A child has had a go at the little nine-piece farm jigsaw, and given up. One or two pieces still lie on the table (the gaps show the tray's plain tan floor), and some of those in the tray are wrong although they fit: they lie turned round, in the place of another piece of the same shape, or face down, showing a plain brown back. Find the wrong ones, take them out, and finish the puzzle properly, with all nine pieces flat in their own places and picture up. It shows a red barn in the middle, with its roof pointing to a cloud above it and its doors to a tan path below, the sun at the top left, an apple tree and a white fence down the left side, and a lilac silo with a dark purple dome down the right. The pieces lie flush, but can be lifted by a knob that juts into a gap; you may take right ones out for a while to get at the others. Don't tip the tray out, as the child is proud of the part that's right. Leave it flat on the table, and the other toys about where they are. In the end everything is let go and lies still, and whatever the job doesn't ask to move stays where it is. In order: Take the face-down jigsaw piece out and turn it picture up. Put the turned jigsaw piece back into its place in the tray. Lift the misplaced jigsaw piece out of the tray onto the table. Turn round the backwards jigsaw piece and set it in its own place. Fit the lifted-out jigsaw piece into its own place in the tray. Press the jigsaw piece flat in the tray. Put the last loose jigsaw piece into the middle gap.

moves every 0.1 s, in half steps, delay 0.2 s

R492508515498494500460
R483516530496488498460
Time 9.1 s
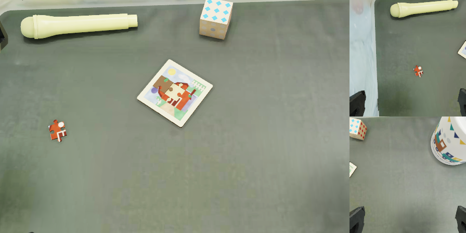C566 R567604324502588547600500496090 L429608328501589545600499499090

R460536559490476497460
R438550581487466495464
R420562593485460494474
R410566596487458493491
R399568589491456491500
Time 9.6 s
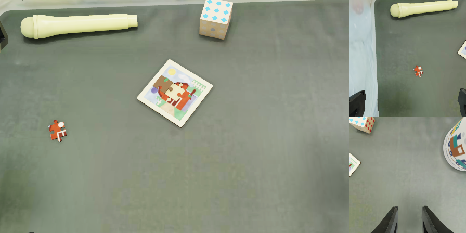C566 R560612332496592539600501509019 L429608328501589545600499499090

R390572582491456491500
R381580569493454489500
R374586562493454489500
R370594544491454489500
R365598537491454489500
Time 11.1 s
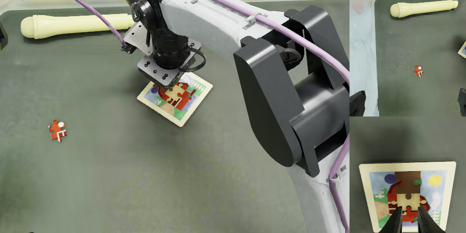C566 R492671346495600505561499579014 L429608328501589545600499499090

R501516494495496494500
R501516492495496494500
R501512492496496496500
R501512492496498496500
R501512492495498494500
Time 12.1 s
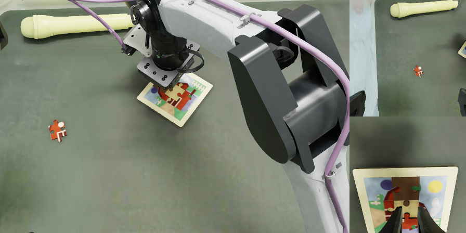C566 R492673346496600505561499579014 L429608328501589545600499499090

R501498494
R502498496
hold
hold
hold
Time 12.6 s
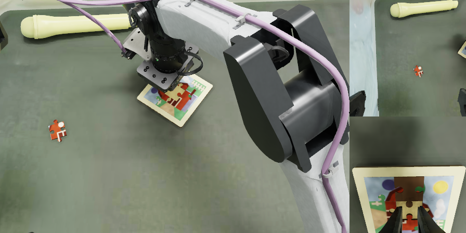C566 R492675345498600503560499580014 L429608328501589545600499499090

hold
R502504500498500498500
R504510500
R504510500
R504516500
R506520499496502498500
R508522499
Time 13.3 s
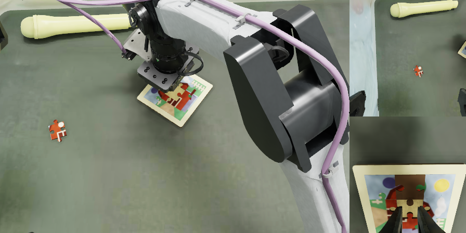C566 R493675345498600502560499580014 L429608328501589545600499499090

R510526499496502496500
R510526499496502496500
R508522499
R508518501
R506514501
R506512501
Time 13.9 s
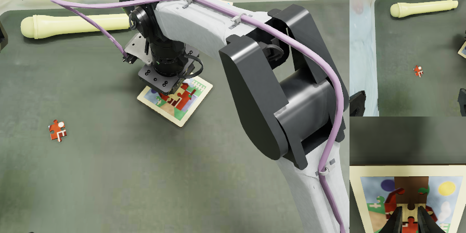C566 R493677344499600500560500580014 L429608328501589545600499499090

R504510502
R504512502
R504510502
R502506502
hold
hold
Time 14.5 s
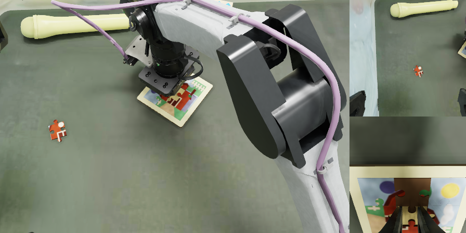C566 R493678344500600499560500580014 L429608328501589545600499499090

hold
hold
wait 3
R500500498500500500495
R500500496500500500495
R500500496500500500495
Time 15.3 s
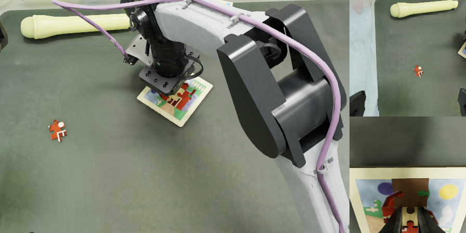C566 R493679344500600500560500580013 L429608328501589545600499499090

R498498498500500500495
R500500498500500500495
R500498498500500500495
hold
R496482502502500502500 L510506521505498491460
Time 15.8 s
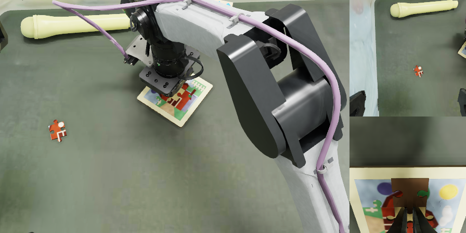C566 R493679344500600500560500580005 L429608328501589545600499499090

R493462507507500505506 L519512542510496485460
R491450511511500507500 L541522580520490466467
R491436513513500509500 L563528614531488450487
R484440520516496518500 L584526630537490436493
R478450524517492526500 L595516637540490427500
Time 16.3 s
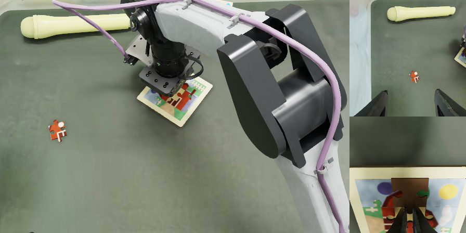C566 R493678345500600500560500580005 L432612333506588547600492502042

R464464536521480544500 L602502628540494421500
R453470551527470560500 L609494617540498419500
R445456564540460570500 L613488596533504418500
R433436572551452579500 L615484578529510416500
R429410572563444582500 L614478554523516417500
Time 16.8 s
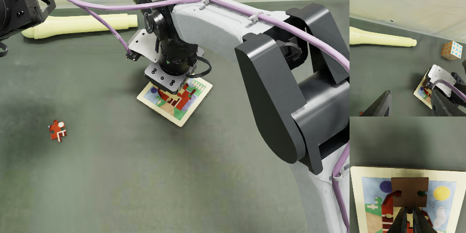C566 R493677347484599505554504584005 L448623352535571561588452505038

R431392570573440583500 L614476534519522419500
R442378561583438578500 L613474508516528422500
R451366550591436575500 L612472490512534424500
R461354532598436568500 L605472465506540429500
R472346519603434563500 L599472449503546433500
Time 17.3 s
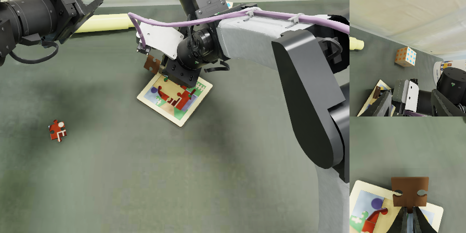C566 R488673354443580520529497596005 L468629358566544560557418498038

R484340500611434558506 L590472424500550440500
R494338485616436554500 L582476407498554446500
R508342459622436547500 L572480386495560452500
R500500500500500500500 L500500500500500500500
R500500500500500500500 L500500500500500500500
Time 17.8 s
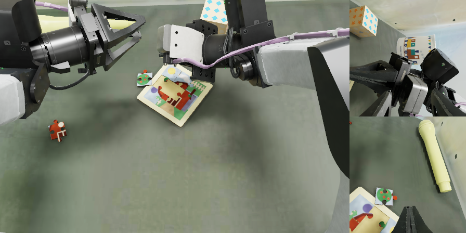C566 R490658353415544528506455589000 L485632346590518540521402497038

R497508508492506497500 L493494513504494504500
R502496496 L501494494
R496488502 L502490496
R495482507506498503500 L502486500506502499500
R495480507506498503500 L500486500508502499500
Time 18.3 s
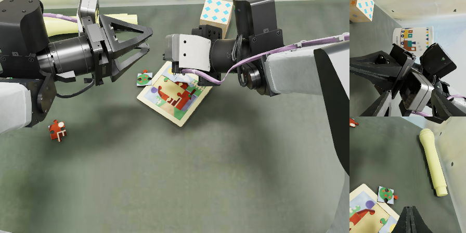C566 R491659351414543528504452587000 L486634344591518536519402501038

R495480507506498503500 L500486500508502499500
R509484511494508501500 L503496514505498506500
R522488516482518498500 L507506527501496510500
R552494517457540491500 L510528551495490525500
R578496518436560485500 L514554571488486538500
R603494507423578480500 L514588571481486552500
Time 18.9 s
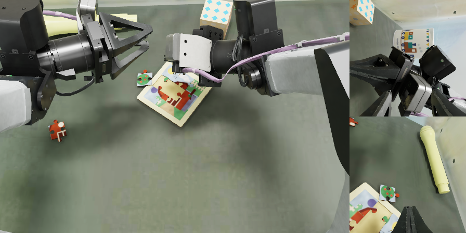C566 R492660351416545529507456590000 L486634346591519538521402499038

R618500491413586477500 L508612559475488563500
R629508464409594474500 L498624538472494573500
R635512445406596472500 L490626521470500580500
R638504419408598468500 L482622498469508586500
R640496402412600465500 L474620479467516590500
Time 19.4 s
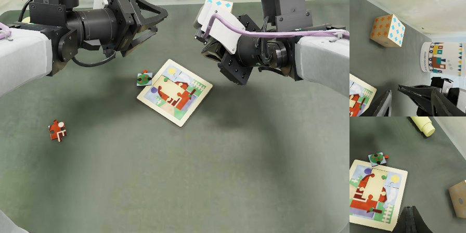C566 R509659353436566538542489590000 L490643359580543541545411506038

R642482380418600463500 L463610458466526592500
R642472362421600458500 L453602441462534595500
R631462355429594457500 L444588428459540591500
R621456354435586457500 L439576420459544587500
R593460375448568463500 L441566422460538573500
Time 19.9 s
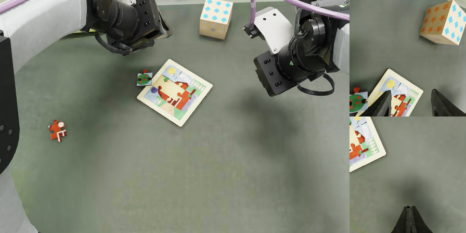C566 R537657336475594524589512544000 L489659361549584525585448508038

R571464398461552470500 L444558428462532558500
R545474431474532481500 L453550441468522542500
R527480455485518488500 L463544452473514527500
R517482474491510493500 L472536463478508518500
R510482485495506494500 L479530472481504514500
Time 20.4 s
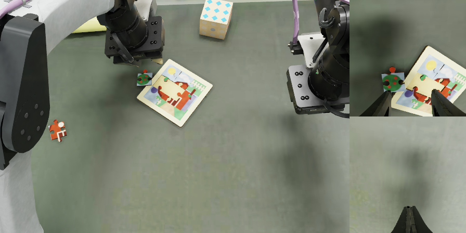C566 R550652319497600504600503509000 L483668353521598505598480496038

R509482489498504496500 L481526476483504512500
R507482491500504496500 L484522480485502510500
R507486491 L486518481487502507500
R505492493 L486514481487502507500
R504496496 L488512481489502507500
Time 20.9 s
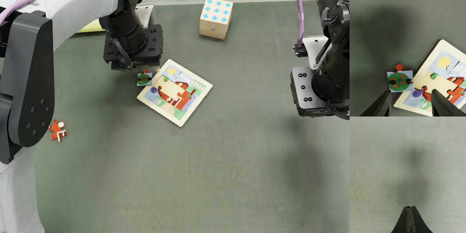C566 R551651318499600501600501506000 L481671351517598500598483495038

R500500500 L490512481489502507500
L490514481489502507500
L490512483489502507500
L491508487492502505500
L495502492
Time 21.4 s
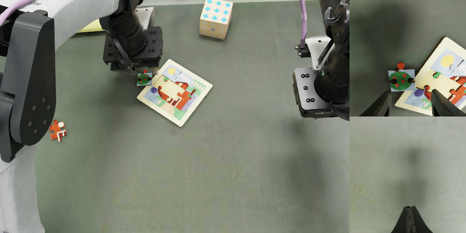C566 R552650317500600501600500505000 L481672350516599498599484495038

L498498496
hold
hold
hold
hold
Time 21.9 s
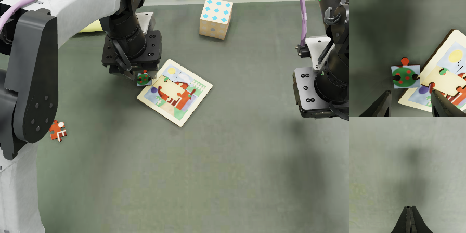C566 R552650317500600501600500505000 L480673349514599495599486495038

L500502498498502498500
L500506496496502498500
L500512496
L500518496494500501500
L500522498494498501500
L500518498494498501500
L500510500
hold
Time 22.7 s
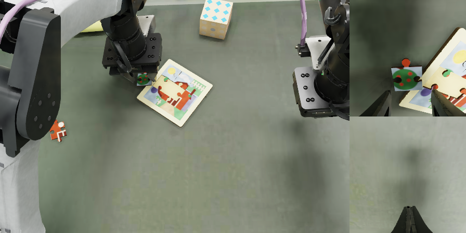C566 R552650317500600501600500505000 L480675348513599493599486494038

hold
L500504498
L500504498
L500504498
hold
hold
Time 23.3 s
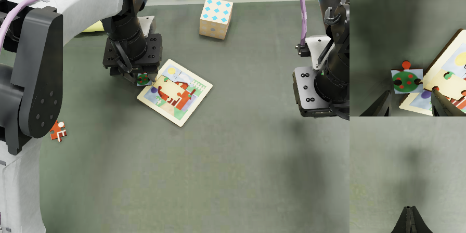C566 R552649317500600502600500505000 L480675348513599492599487494038

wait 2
L500500498
L500500496498500498500
L500506496496500498500
L498510496494498501500
L498510498
L500506498
hold
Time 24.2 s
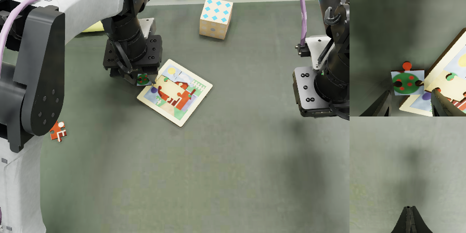C566 R552649317500600502600500505000 L480676348513599490599486495038

hold
hold
hold
L500498500498500498500
hold
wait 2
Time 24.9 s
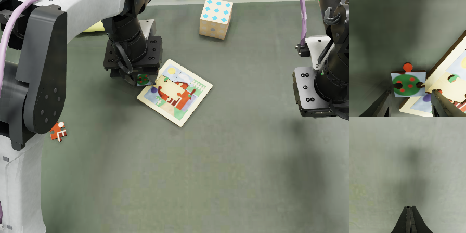C566 R552650317500600501600500505000 L480677348513599489599487495038

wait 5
L502482504506502497500
L505462506510504495500
L505468508512502497500
L503476508514500500500
L501482508512498501500
L501488506510498501500
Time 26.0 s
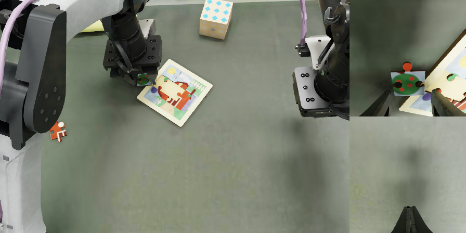C566 R552650317500600501600500505000 L480677348514598488599485496038

L501488508510500501500
L501486508510500501500
L501486506510500501500
L501484506510500501500
L501484506510500501500
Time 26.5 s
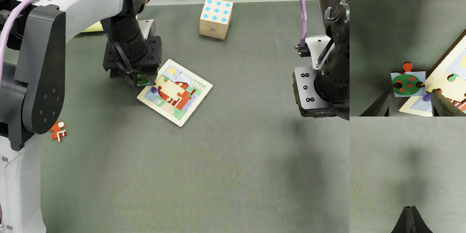C566 R552650317500600501600500505000 L480677348514598489599485495038

L503482510510500501500
L503482510508498501500
L501490506
hold
hold
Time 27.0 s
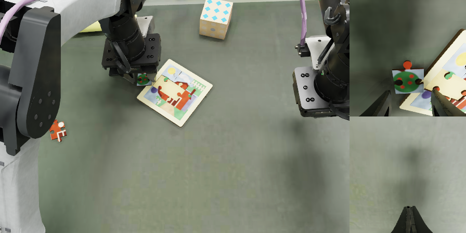C566 R552650317500600501600500505000 L479675348514599492599485495038

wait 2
L504502496498502498500
L503504492496504498500
L503510492494504499500
L503516492494504501500
L503516492494504501500
L503516492494504501500
L501516492494504501500
L501516492494502501500
L501516492494502501500
L501516492494502501500
L501516492494502501500
L499512494494502499500
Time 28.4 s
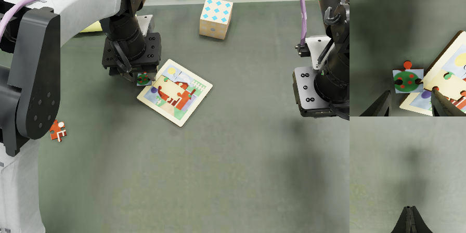C566 R552650317500600501600500505000 L479675349514599493599486496038

L500506496
hold
L502496500
L500496502
L500496502
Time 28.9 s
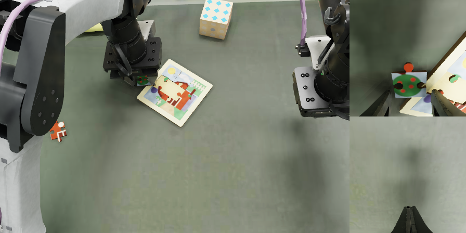C566 R552650317500600501600500505000 L479677347513599490599486495038

L500496502
L502496504
L500498504
hold
hold
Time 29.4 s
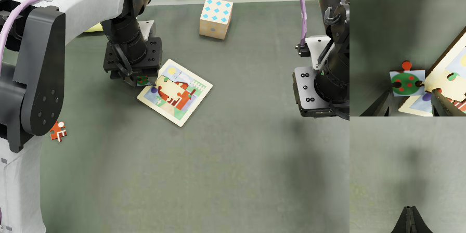C566 R552650317500600501600500505000 L480677347514598489599485495038

hold
L500498498
L498496498500502498500
L498496500
L496498500498500498500
L494500503
L492502503498496498500
L492506503
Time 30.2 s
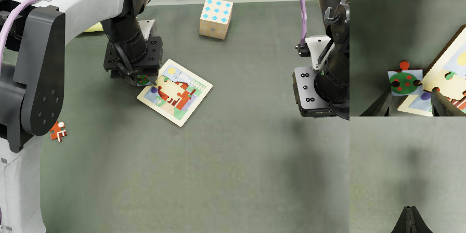C566 R552650317500600501600500505000 L480677347515598489599485494038

L492506501
L494506501
L494504501
L494504501
L494502501
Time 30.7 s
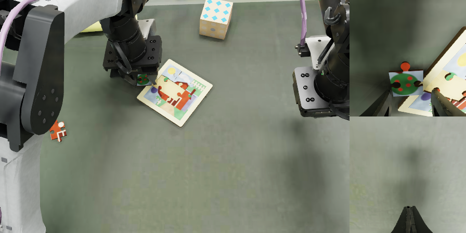C566 R552650317500600501600500505000 L480677348516598489599484495038

L496502500
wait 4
L502498498502502502500
L504496498
L504498498504502504500
L506500497505502506500
L504500498505500506500
L502500500505500506500
L502500500505500506500
L504500500505502506500
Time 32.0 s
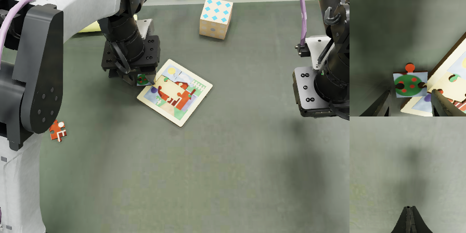C566 R552650317500600501600500505000 L479677348515598489599484496038

L504500500505502506500
L502498500
hold
L498494502
L498494502
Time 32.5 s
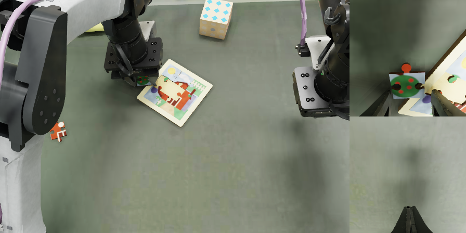C566 R552650317500600501600500505000 L480678347513599489599486495038

L500492502
L500492502
L500492502
L502492502
L502492500500502498495
L500494496500504496495
L500496496498504498493
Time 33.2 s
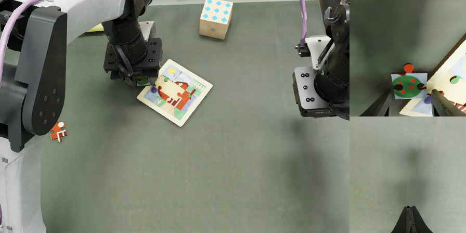C566 R552650317500600501600500505000 L480678347513599490599487495037

L500498496498504498493
L500498496498504498493
L500500496498504498493
L500498496498504498493
L500500496498504498493
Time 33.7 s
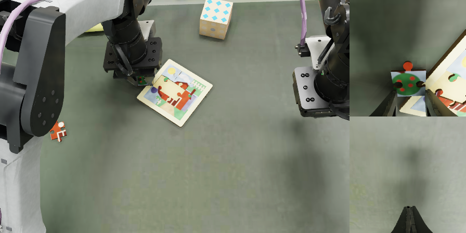C566 R552650317500600501600500505000 L480677347513599490599487495025

L500500496498502498493
L502500496498502498493
L502500496498502498493
L502500496498500500494
L500500498498500500495
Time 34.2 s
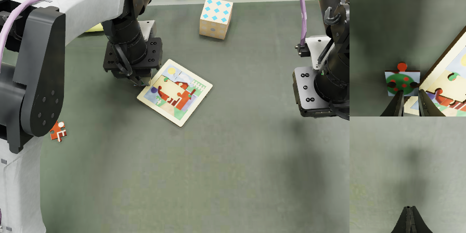C566 R552650317500600501600500505000 L480677347513599490599486493012

L500500498500500500495
L500500500500500500495
hold
hold
L500496500500502498538
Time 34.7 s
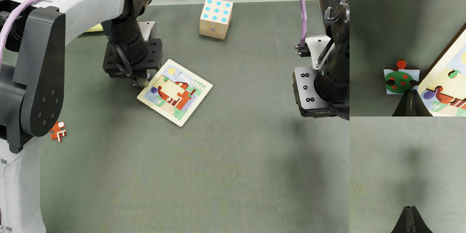C566 R552650317500600501600500505000 L480677347513599489599486493000

L500492496500504496538
L502492496500504496524
L502492496
L500494498
L500496498
L500496498
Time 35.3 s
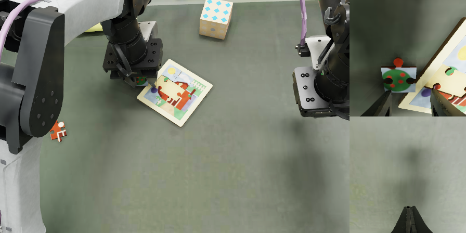C566 R552650317500600501600500505000 L480677346514598489598485491037

hold
hold
hold
hold
hold
hold
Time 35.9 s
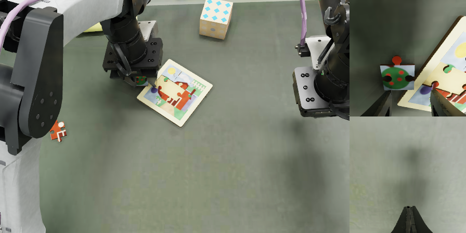C566 R552650317500600501600500505000 L480676346515598489598484491037

hold
L496496504504500502500
L495490511508502503500
L492492515511504505500
L488496521513504507500
L486506520511504507500
L486514518509504507500
L488516515507502507500
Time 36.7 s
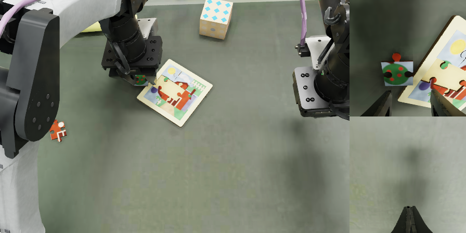C566 R552650317500600501600500505000 L480674346515598491598484489037

L490514515507500505500
L491512513505500506500
L491512513505500506500
L491512513505500506500
L493512511
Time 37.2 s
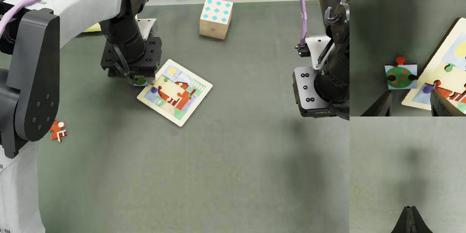C566 R552650317500600501600500505000 L479675347513599492598486488037

L493512513
L495510509
L495510507
L496510502
L498510500
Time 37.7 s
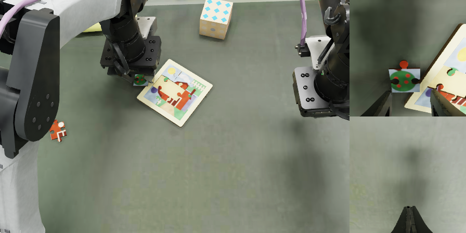C566 R552650317500600501600500505000 L479675348512599494598488487037

L500510498
L500508496
L500508496
L500506496
L500504498
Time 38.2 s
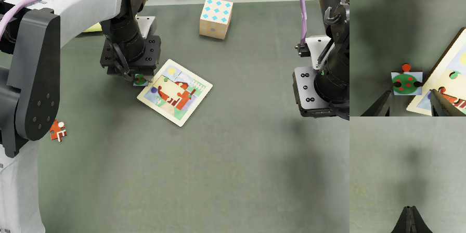C566 R552650317500600501600500505000 L478676349511599495598488487037

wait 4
L500502498
L498506498
L496510496498500500500
L496512498496498500500
L498508500
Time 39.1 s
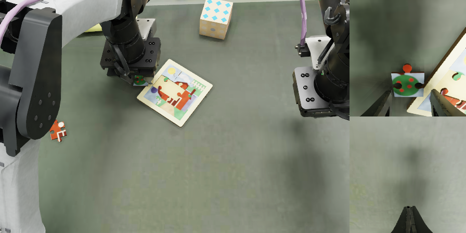C566 R552650317500600501600500505000 L478677348511599494599489487037

L500504500
hold
hold
L500500500500500500495
L500500500500500500495
L500500500500500500493
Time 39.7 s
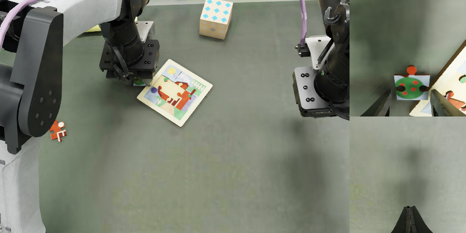C566 R552650317500600501600500505000 L477678348511599492599489488036

L500500500500500500493
L500500500500500500493
L500500500500500500493
L500500500500500500495
R489500513500482500514 L500482504506500499495
